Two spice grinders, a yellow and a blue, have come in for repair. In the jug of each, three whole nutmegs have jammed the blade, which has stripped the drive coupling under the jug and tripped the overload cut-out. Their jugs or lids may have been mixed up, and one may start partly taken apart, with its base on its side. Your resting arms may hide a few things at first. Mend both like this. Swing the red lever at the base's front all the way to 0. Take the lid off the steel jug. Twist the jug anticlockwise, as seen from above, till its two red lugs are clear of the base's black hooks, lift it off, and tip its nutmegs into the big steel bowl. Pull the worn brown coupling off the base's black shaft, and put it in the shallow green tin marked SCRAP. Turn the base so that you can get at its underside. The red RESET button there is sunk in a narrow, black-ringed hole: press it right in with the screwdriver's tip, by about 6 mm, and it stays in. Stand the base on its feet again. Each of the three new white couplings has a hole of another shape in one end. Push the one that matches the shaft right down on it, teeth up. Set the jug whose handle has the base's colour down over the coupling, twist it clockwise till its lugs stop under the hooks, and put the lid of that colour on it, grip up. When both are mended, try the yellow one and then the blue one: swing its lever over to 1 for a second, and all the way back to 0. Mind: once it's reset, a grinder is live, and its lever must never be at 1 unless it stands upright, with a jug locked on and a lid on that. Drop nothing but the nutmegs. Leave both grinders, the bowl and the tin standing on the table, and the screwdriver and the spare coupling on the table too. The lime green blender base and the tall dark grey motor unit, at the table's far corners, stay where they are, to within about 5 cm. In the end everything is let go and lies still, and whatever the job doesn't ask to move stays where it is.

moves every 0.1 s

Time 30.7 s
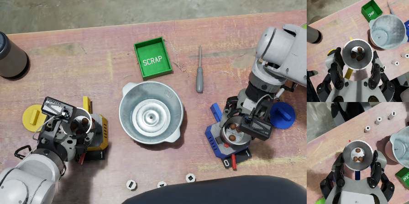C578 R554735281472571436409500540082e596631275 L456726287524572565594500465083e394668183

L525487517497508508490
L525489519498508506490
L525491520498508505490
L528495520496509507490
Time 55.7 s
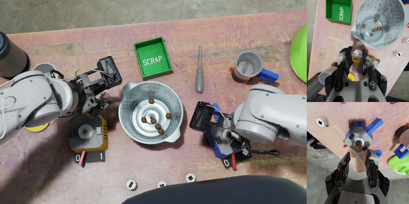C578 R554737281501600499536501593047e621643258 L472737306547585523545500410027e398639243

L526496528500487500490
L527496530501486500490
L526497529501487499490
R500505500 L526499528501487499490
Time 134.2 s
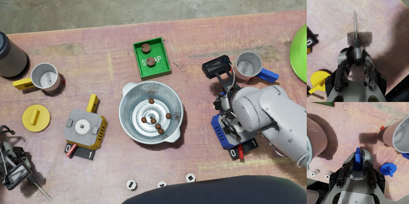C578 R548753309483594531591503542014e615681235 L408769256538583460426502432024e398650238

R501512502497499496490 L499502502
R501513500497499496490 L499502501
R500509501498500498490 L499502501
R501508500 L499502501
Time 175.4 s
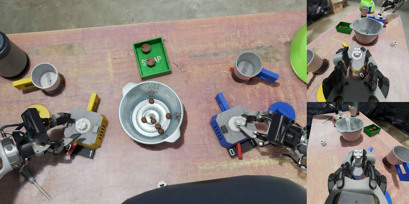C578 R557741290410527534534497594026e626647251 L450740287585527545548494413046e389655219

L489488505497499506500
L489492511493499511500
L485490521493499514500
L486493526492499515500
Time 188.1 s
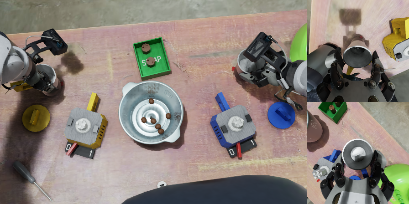C578 R565739329448575541561500579082e624633257 L426750322513599510564499423083e407648249

R500476494499482495490e506488494 L513472514501498500490
R500476494499482495490e505489494 L516472517501497500490
R500476495499483496490 L521472514502497499490
R500476495499483496490 L522473510502497499490
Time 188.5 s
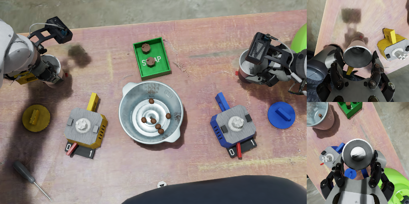C578 R565730325444579524538499593082e625628256 L431741326513599511568500426083e407644250

R499479493499482496490 L520474499501498499490
R498482491498482496490 L518475493501498500490
R497484490498482497490 L518476486501497500490
R497486488499482498490 L519477483502497499490e483496486
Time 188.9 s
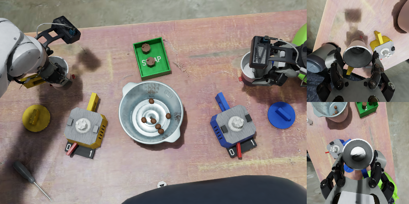C578 R565724321443582509515500599082e624624257 L437734322512599511571500429083e403641248

R496490486499481499490 L517479480502498499490e483498484
R495491485499481500490 L516482478501498499490
R494494483499482500490 L514485475500498499490
R494497480498482501490 L513485474501497499490
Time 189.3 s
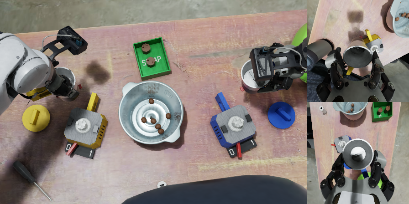C578 R563719313443582490485502599082e622623258 L444728311511598513574500433083e396640241

R493500477498481502490 L511485474501497500490
R493501478498482502490 L512486473501498500490
R492501476498482502490e487493512 L512486473501498499490
R492501477498481502490e483489514 L511486473501498499490
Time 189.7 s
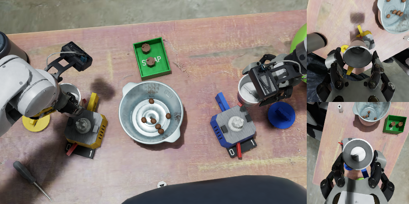C578 R561719305444579475462502593082e620623260 L448724301511598514577500436083e392638236

R495502476498480502490 L510488475501498500490
R494502477498481503490 L510490477501498500490e493502489
R494502477498483504490 L508494482e495503491
R495503479497485504490e481492513 L506497488500499499490
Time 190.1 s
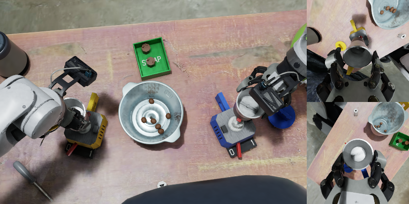C578 R559719294449575457437501577082e614621265 L452721290510598514579501438083e389638231

R497503485498489503490e481490513 L504497494
R500505489499491501490 L502500498
R499506491499493501490 L502502500
R499507492499495501490 L501503500
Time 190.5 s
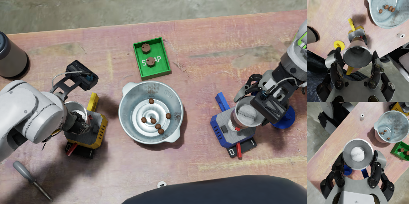C578 R558720290452573450428500569082e609620268 L453722289511598514579500439083e389639230

R500508495499497501490 L501502501
R500509498e489500507 L501502502
R501510499e488499507 L501502502
R502509498 L501503502
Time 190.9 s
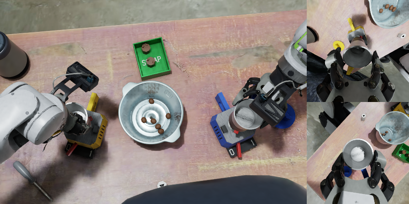C578 R558723289452572449427500568082e606620270 L453724288511598514579500439083e389639230

R501507500 L501502502
R500505499 L501500503
R500503499 L501499503
R500502499 L501499503
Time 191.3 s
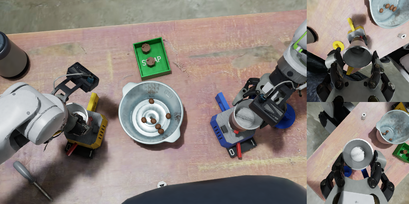C578 R558724289453572449427500568082e606621270 L453725288511598514579500439083e389639230

R500502499 L501498502
R500502499 L501498502
L500498502
L500498502
L501498502
L501498502
L500498502
L500498502
L501498502
L501498502
R500502501 L500500503
R500504501 L500501504501499500490
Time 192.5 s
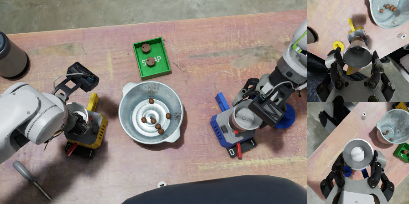C578 R558725289453572449427500568082e605622270 L453725289511598514579500439083e389640231

R500510500 L501508503
R500515500 L501515502
R499512499 L500512500
R498510500 L500509500
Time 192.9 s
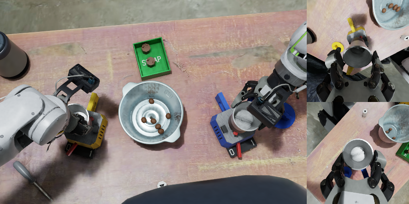C578 R558730289453572449427501568082e604625271 L453730289510598515580501440083e390641231

R498510501 L501509502
R499510500 L501509501
R499508499 L501507501
R499507500 L501506501
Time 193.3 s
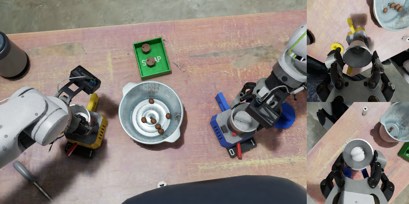C578 R558733289453572449427501568082e603628272 L453733289510598515580501440083e391642232

R498506501 L500506501
R498507501 L501507501
R499509500 L501506501
R500505499 L501504501
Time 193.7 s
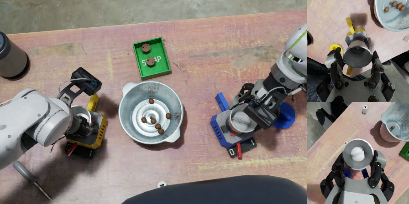C578 R558736289453572449427500568082e602630272 L453736289510598515580501440083e391644232

hold
hold
hold
hold
R500501501500508500490 L500501501501508500490
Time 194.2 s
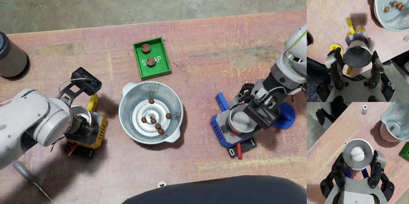C578 R558736289452572450428501570082e603630272 L453736289511598515578501438083e391643232

R499501501500516500490 L501501501501516500490
R501501500500519500490 L501500500500519500490
R504501499500519500490 L500500499500519500490
R504501499500519500490 L500500499500518500490
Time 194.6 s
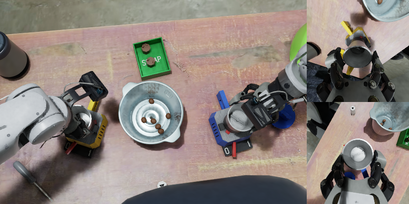C578 R556736290440571464449500586082e612629267 L453736289515598512559501419083e391642233

R504501498499519499490 L500500499500518500490
R504501498499519499490 L500501500500519500490
R505501498500519500490 L500501500500519501490
R505501498500520500490 L499500500500518501490
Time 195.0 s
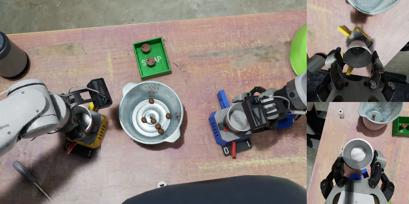C578 R556736290432571481474500596082e621628259 L453736289517598508535501406083e392642234

R505501498499520499490 L499500499500518500490e502504501
R504501497499519499490 L499500499500519500490e502505501
R504501497499519500490 L500501500500518500490
R504501497499511500490 L500501501500510500490
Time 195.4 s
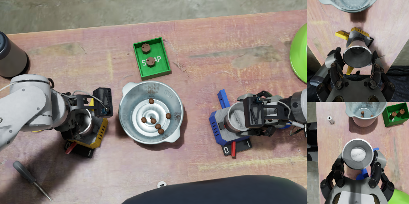C578 R556736290430571499499501600082e628628252 L453736288519598503511501401083e392642234

R504501496500503500490
R503501497
R503501497
R502502498
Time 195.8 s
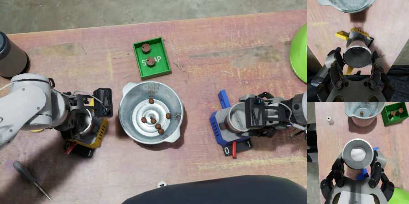C578 R557736290430571500500500600082e629628250 L453736288519598503510501400083e392642234

R502502498
R502501498
R502501498
R502501498
R502501498
R502501498
R502501498
R501501498
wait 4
R501501499499508500490
R500501500499516500490
R501501499500511500490
R501501498500504500490
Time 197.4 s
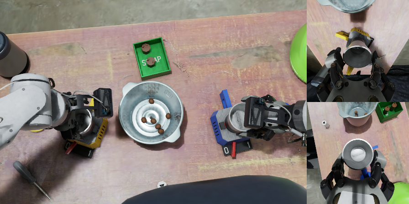C578 R557736290430571510514500599082e632628247 L453736288519598503510501400083e392642234

hold
hold
hold
hold
R500501499499500500523 L499500500500500501521
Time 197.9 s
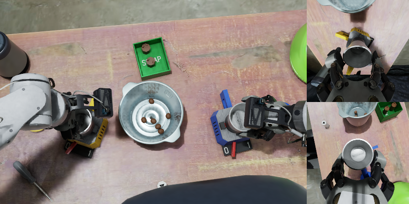C578 R557736290430571510515500599082e632628246 L453736288519598503510501400083e392642234

R500501499499500500523 L499500500500500501521
R500501499500500500520 L500500500500500501519
R499499501500500500505
R499499501
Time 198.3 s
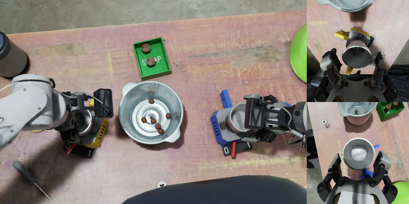C578 R557736289431572509515501599103e632628246 L453736288518598503510501400104e392642234

R499499501
R498499501
R506490500 L497483501
R514481499 L495468501
R518476501 L491462504
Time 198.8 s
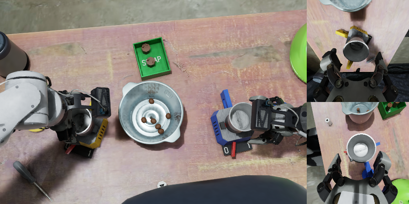C578 R561733287432573507513503599103e635627241 L452729287518598502510500400104e391639233

R517474503502501501500 L490463505501498500500
R518475504503502502500 L481476507501491500500
R518476505503503502500e513512460 L473487509501486500500
R523484508503505503500 L466495508501483501482
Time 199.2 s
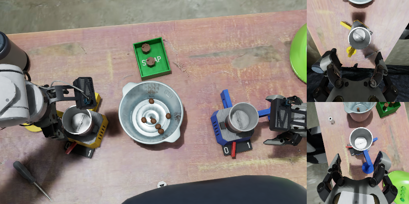C578 R570726286431572508515502599103e640629228 L444721289518598505523500403101e387635228

R526490512504508504500 L465497510501482501482
R532501515504510504500 L466499510501482500465
R533507515504511505500 L466500509501482500475
R524507510503508503500 L478500505501488500485
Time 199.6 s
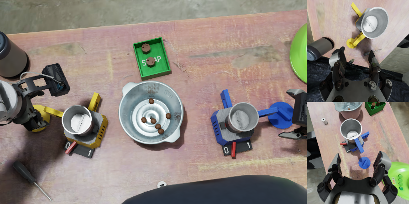C578 R581727291429568520526499597103e642633220 L431721292515598510546502411064e384633222

R524508508502508503500 L481504504501488500476e497505490
R528508511503510504500 L480507505501485499477e497506490
R525509508502508502500 L482507503500488499486
R524509507502507502500 L485511503500488499495
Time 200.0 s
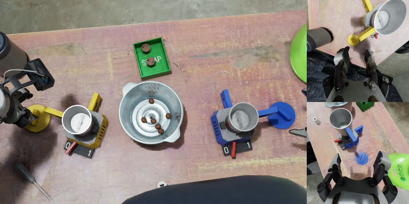C578 R590730294429564530537498593103e642634220 L424723294514598514561503420041e383635219

R528510511503509504500 L485516504501485499500
R523510508502507502500 L488514501500489499500
R521515505501506502474e496500518 L491519499500489499500
R523517508503509504474 L491526501501484499500
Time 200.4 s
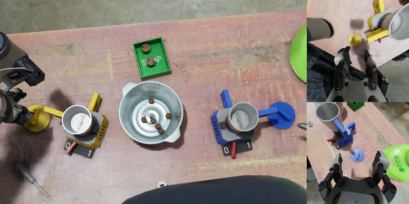C578 R599735298429558540548497588088e641634226 L420729295512598518575503434039e383636218

R519517505501506502482 L493522498500489499500
R513521501501505503460 L495523498500489498500
R512523506504508505463 L493529502501484498500
R504531498502508504471 L492535499500483499500
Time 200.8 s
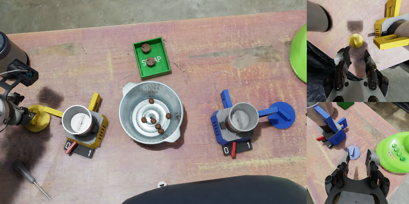C578 R606743299432553551558497581046e637637235 L417739296510597522587502450039e384640219

R493528495501507504489 L493531498500486499500
R488520496501505504500 L495523498500489498500
R488514497502504503500 L496518498500491499500
R488510499502503503500 L497515499500493499500e502511498
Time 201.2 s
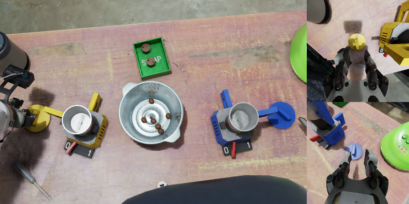C578 R603751297434550557565499576039e634644240 L416748296508597524593501464039e385643220

R488508499502503503500 L498512499500495499500e502510498
R490506501502502502500 L497509500501495500500
R491504501502502502500 L498507501501496500500
R491503502502502502500 L499507501500497499500
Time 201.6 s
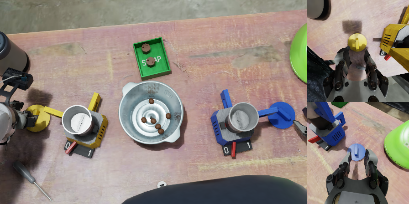C578 R601754296435547559567500574039e633647241 L415752296507597524595501470039e386646219

R492503502501501502500 L498506501500496499500
R491503502501501502500 L498506501501496500500
R493502503502502502500 L499505501501497500500
R494500503 L500503500
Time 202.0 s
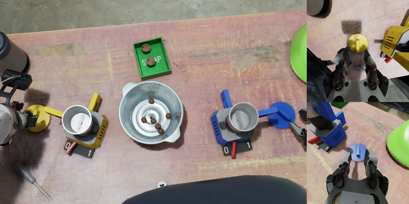C578 R599756295436546561569501572039e632649241 L414754296506597525597501474039e386647220

R496498504
R497497505
R497497505
R497497505
R497497505
R497497505
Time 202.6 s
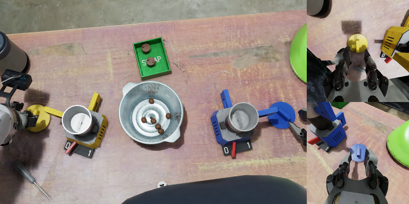C578 R599756295435546561569501572039e632649241 L414754296506597525597501474039e386647219

R498498504
R499499502
hold
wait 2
R496505505 L500510501
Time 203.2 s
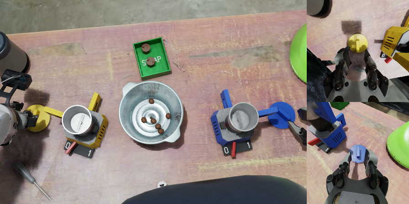C578 R598755295435545561569501572039e632649242 L414754296506597525597501474039e386647219

R493509507 L501517502
R492510506 L502517500
R494509504 L502515499
R495508504 L501513499
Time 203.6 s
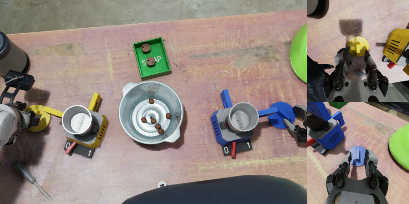C578 R596759298436545562569500572039e629653244 L414760297506596526597501475039e388650222

R495506503 L501512499
R497504502 L501508499
R498504501 L501507499
R498504502 L501507499
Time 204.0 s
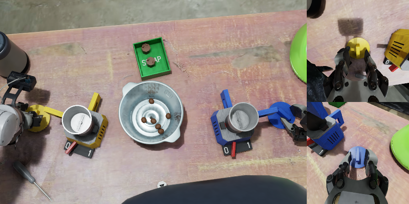C578 R595761299435545562569500572039e628655245 L415763297506596526597501475039e390652223

R497504502 L501508499
R497504503 L501508500
R498504502 L501507499
R498502501501500501461 L500504499499500500461
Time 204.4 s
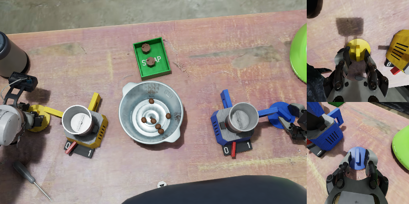C578 R594762300435545562569500572033e626656246 L415765298506596526597501475032e391654224

R499501500500500500461 L500502498499501500461
R500501499500500500474 L501501499499501500474
R500500499500500500490 L501500499500500500489
R500501499500500500490 L501501499500500500489
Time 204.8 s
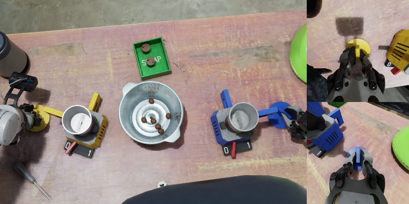C578 R594762300435544562569500572011e626657246 L415766298506596526597501475012e391654224

R500501500500500500490 L501501499500501500489
R500500499
hold
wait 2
R500486500499499500490 L500486499
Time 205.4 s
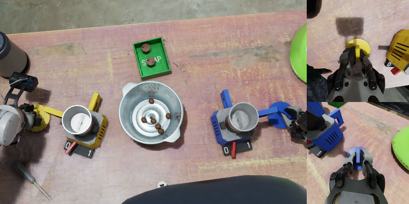C578 R593762300435544562569500572011e626657246 L415766298506596526597501475012e391654224

R499470502499498500490 L500472499
R498453512501493499490 L499456503
R495446518501487499490 L500447505
R493441526502485499490 L500442506
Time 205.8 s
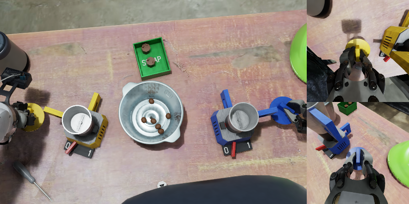C578 R591749301428547552559501580011e632644243 L415752296506597524597500474012e386646220

R492441527502484499490e512472484 L500441505
R491440527502483499490e509479486 L503443505
R492439529503484499490 L505446504501501500490e493487487
R486445525503484500490 L513453502501503499490e495492490
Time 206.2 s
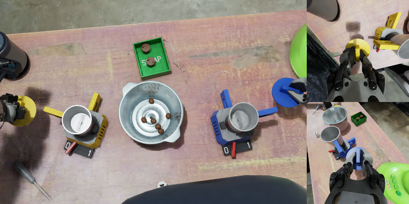C578 R585725309418548530534501594011e635634240 L416728297506597524596500473012e383638214

R480452520503483500490 L519461499502505499490
R471470511502484500490 L525473495501506500490
R465482505502485500490 L526479497502506500490
R467491498500487500490 L524485497501506499490
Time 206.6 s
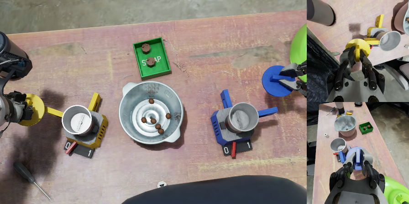C578 R575714311413548512514500599011e632630246 L425719294509597524594500466012e382637213

R468494492500488501490 L528490496501507499490
R467497486501487501490 L534492495501509500490
R468499484501487502490 L535494493501509500490
R474499477500488502490 L535496493501509500490
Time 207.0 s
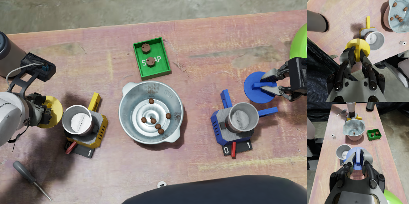C578 R563714305412547497496499600011e629629251 L438717292512596524589500455012e383638216

R480500471500488502490 L534498493501509500490
R483499472500490502490 L532498493501508499490
R489499482500493501490 L522498495501505500490
R493500485500495501490 L516501497501504500490e504509505
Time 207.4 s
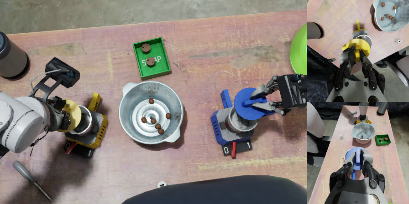C578 R558714295412545486483499599011e628629251 L448717290514596524585501447012e385641220

R494502486500495501490 L514502498500504500490e504509504
R494503486500495501490e495495506 L513503496
R496503489500496501490e495495507 L510502498500502500490
R497502491 L507502498
